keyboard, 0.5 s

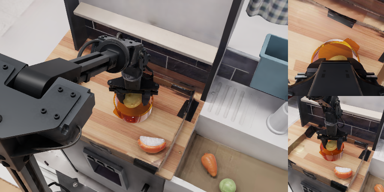R -21 569 321, 0 100 1, 100 0 -9, 38. Camera 751, 0 87 50, 100 0 0

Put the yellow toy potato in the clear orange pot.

> f8 z15
